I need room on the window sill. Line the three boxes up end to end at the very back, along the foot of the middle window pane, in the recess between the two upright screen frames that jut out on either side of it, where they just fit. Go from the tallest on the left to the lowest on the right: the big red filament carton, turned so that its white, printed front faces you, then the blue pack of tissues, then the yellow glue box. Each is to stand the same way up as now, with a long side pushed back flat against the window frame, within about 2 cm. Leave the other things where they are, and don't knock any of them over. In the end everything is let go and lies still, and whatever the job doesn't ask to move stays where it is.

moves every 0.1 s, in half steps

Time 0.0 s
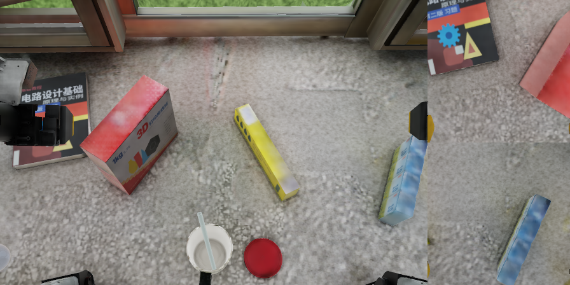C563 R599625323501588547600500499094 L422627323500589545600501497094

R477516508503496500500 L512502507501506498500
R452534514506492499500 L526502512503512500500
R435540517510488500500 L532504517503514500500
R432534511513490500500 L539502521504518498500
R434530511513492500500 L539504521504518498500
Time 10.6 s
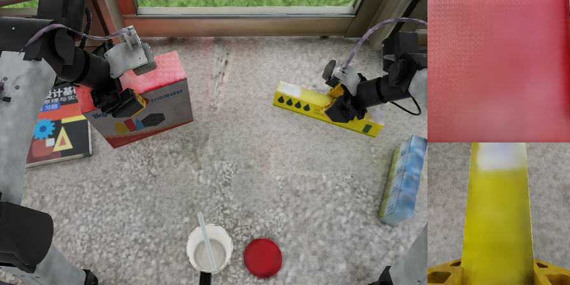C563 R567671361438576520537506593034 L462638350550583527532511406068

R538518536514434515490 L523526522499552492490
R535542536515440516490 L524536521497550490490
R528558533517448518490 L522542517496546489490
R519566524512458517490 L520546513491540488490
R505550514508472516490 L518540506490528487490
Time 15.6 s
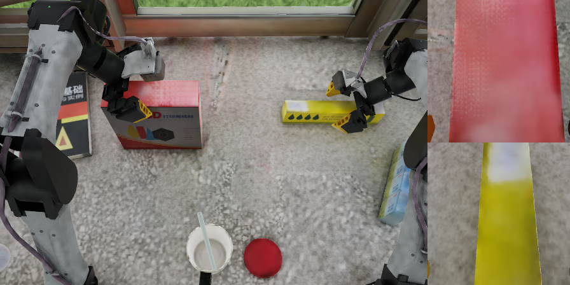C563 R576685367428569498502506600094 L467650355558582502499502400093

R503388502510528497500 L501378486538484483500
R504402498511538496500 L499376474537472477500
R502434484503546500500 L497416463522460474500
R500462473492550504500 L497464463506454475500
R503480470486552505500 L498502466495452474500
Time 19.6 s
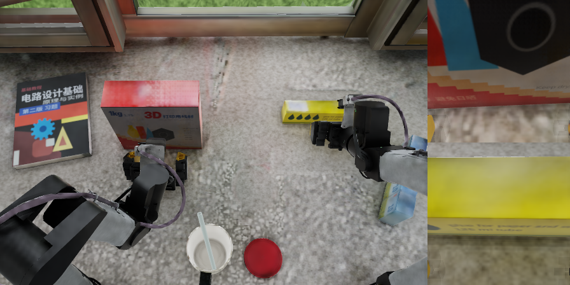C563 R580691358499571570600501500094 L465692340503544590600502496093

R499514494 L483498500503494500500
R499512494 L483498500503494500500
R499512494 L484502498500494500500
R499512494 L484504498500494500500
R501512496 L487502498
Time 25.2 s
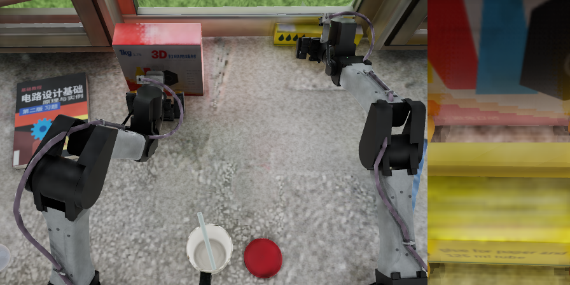C563 R579693432501556583600500499094 L461693387500545589600501499093

R502494501 L503492502
R502494501 L503492502
R502494501 L502492501
R502494501 L502494501
R502494501 L502494501
R502494501 L502496501
R502496501 L502496501
R502496501 L502496501
R502496501 L502496501
R502496501 L502496501
R499496502 L502496501
R500496500 L502496501
hold
R500492473 L498496506
R499486444 L495496514
R500472420 L494498518
R498442416 L490504520
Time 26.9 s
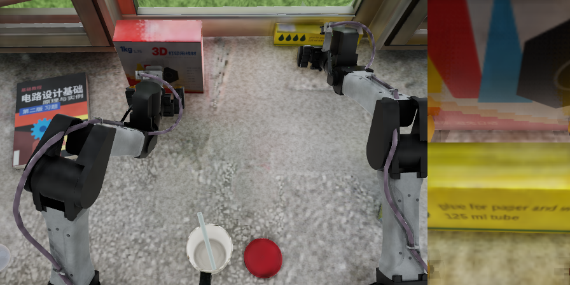C563 R580694424501556583600500499094 L461690390502543590600499498093

R497424418 L488514516
R494438438 L487524508495498504500
R497454433497500500500 L486532509492498504500
R501468421492502501500 L483536512491498506500
R504470408490504500500 L481536518491498506500
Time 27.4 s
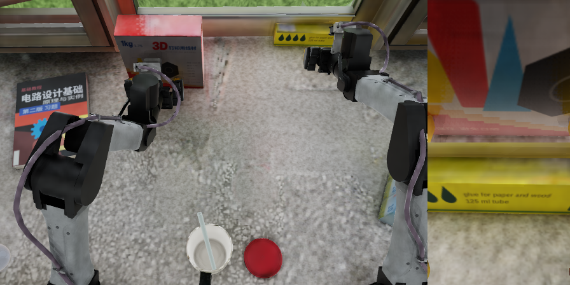C563 R581683412501555583600500499094 L461688395503541591600498498093

R503468430494504501500 L482540511491498506500
R509466427494508501500 L482542511490498507500
R518476416489510502500 L483544512488498506500
R523480402486512502500 L484544518488496506500
R522482424489512502500 L484546511488496506500
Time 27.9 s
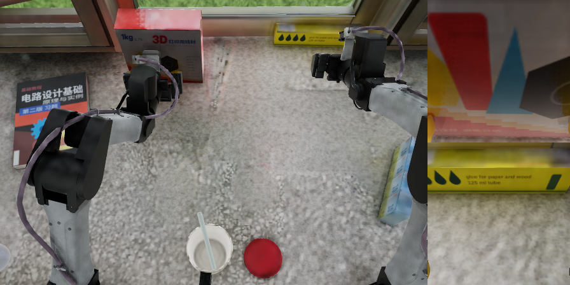C563 R583675400503558582600500497094 L460687400503540591600498497093

R523484422489514502500 L486546509490496507500
R527492410484514501500 L484548511488496506500
R532496397482516501500 L485550516488496506500
R527492420489514502500 L486550509488498506500
R527492420490516500500 L487552508487498508500
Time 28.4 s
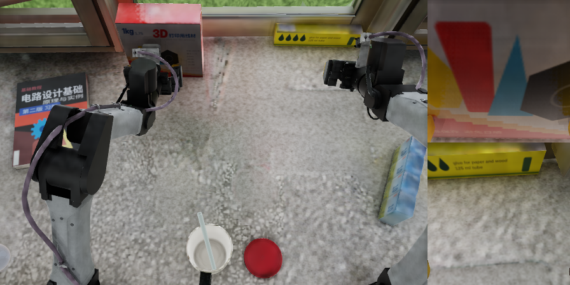C563 R588670388507561579600500490094 L460686404503540592600497498093

R527500410484516501500 L487552510487498508500
R533502395482518501500 L488552516487498508500
R527500420487514500500 L488554509488498506500
R528498419489514502500 L488554509488498506500
R528506409483514502500 L489556512487498508500
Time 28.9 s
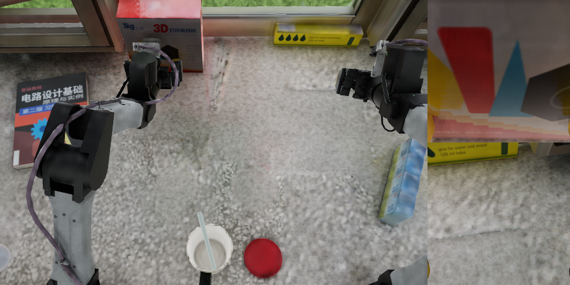C563 R593666375512567574599500484094 L460685409503540592600498497093

R534508393480518503500 L488556516487498508500
R524504421489514502500 L488558509487498508500
R524504421489514502500 L488558506485498506500
R528512409483514502500 L488560509485496506500
R534514393480516503500 L489560514486496505500
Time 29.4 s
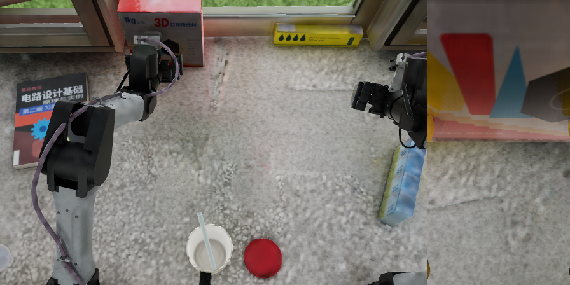C563 R599663360517572568597500476094 L460685414503540592600498497093

R524510421486514502500 L488560509486498505500
R521512421486512502500 L487562508485498506500
R525520409483514502500 L487562510485498506500
R533520395482516504500 L488562516487496508500
R521516421488512503500 L487562508488496506500
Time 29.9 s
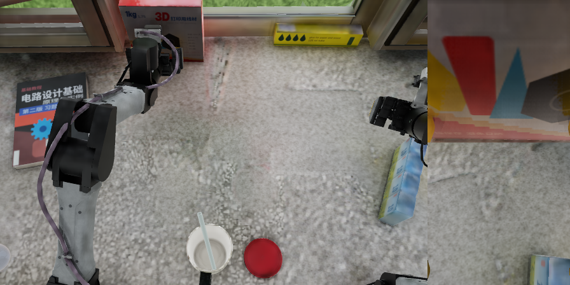C563 R606659347521575562595499468094 L460685419503540592600498497093

R519524422486510505500 L487562508485498506500
R517538410481510506500 L487564510485498506500
R521540398480510507500 L488564513485498506500
R511532421485506506500 L487566508486496505500
R503538432485504506500 L488566503485496506500
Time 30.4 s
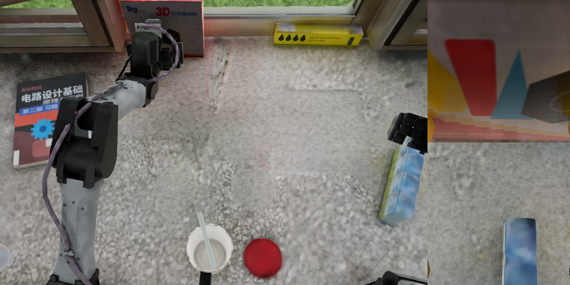C563 R612659334525578557592499460094 L460684423503540592600498497093

R495552439484502508500 L488566503485498506500
R494558438484502508500 L489566502485498506500
R495552444485502506500 L487568500485498506500
R491546448485500506500 L488568499485498506500
R491544456485500506500 L488568496485498506500
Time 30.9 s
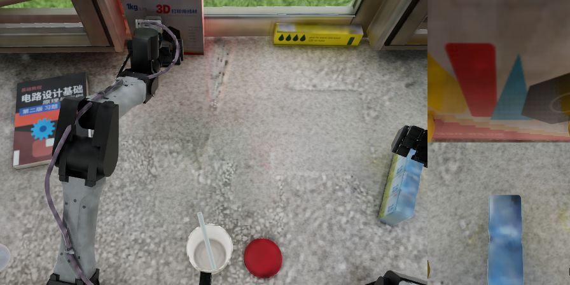C563 R614662328526581553590500457094 L460684425503541591600498497093

R489544457487498508500 L487568498488498506500
R489544457488500506500 L488568499488498506500
R488544456488498506500 L488568499488498506500
R487544458486500505500 L489568502488498506500
R487540463486498505500 L489568502488498506500
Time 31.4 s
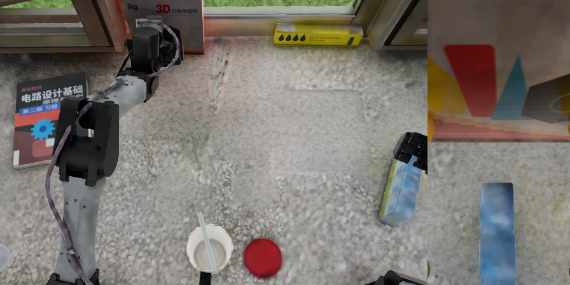C563 R615664325526582552590500456094 L460684425502541591600498498093

R487538468488498506500 L487568500488498506500
R487536470489498504500 L487568500489498504500
R484536471489498504500 L487568500489498504500
R483536472489498504500 L486568499489498504500
R485536474489498504500 L486568499489498504500
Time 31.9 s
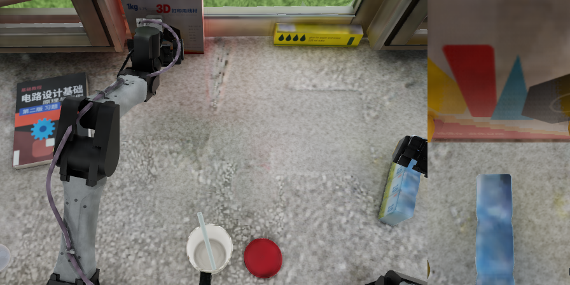C563 R615666323525583550590500456094 L460684426502542591600499499093

R487526480492498504500 L486568499489498504500
R491514488 L486568499489498504500
R494506495 L486568499489498504500
R497504498 L487568500489500504500
L487568500489500504500
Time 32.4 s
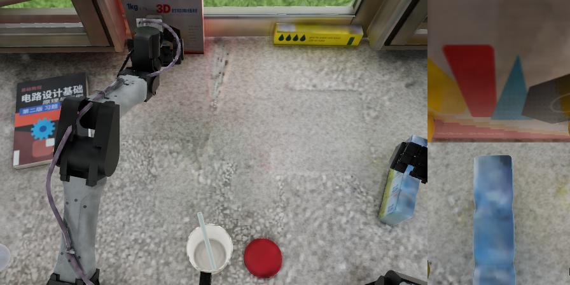C563 R614668321524584548590500456094 L460684426502542591600499499093

L486568499489498504500
L486568499491498506500
L486568499491498506500
L486564475489500504500
L487560450489500504500
R500508500 L486544425488500506500
R502518501 L488522406484498505500
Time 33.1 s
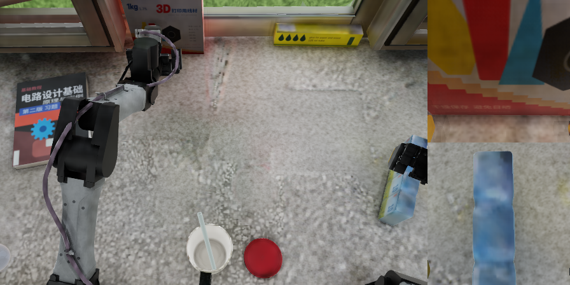C563 R614670320523585547590500456094 L458690420501543590600499499093

R502520501 L496480412492500504500
R504520505 L494452418493500502500
R504522508 L493456415490500503500
R504522508 L492476414485500504500
R504524505 L479490414479500504500
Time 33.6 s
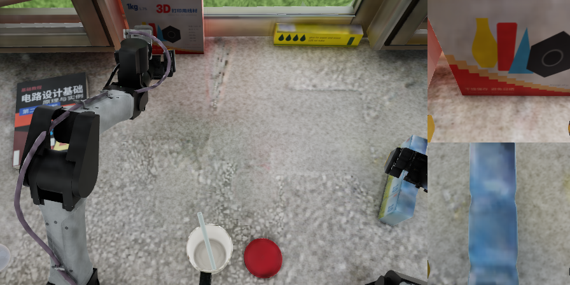C563 R613674320523585548590500456094 L455675407501542591600499499093

R504528505 L465498417475500504500
R502528504 L459498422475500504500
R502530504 L445494429475500504500
R504530505 L444498431473502502500
R504528505 L448506436473504502500
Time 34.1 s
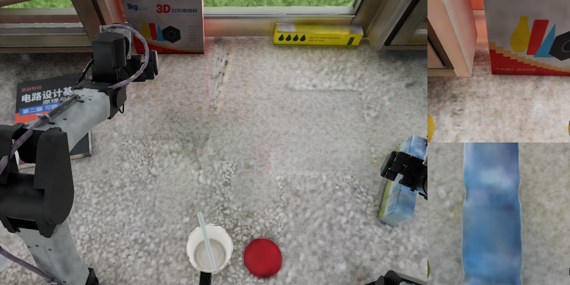C563 R613679320523584548590500456094 L444666396499552585600499502093

R502522504 L468518449478506503500
R502518504 L477524453478508503500
R504516505 L481528456476508502500
R504516505 L478522459478506503500
R502516504 L479508467485506504500
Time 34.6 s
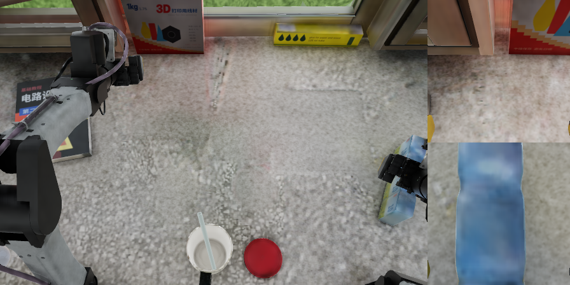C563 R613681320523585548590500456094 L437667390499562579600499502093

R504514505 L488500473490506503500
R504512505 L492498477490506503500
R504512505 L492500477490504503500
R504510505 L491502478490504503500
R502512504 L490502477489504502500
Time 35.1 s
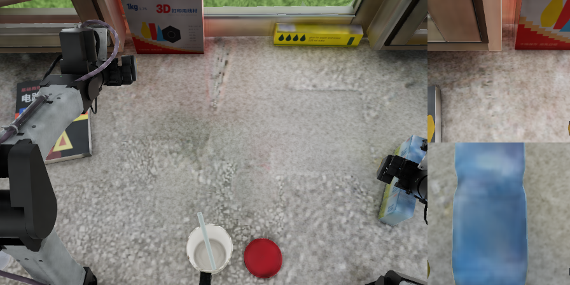C563 R613683320523585548590500456094 L434665389500564577600499501093

R504510505 L491504478490504503500
R504508505 L499504482493504502500
R504506505 L503506482493504502500
R504506505 L506510482493504502500
R504506505 L505510484493504502500
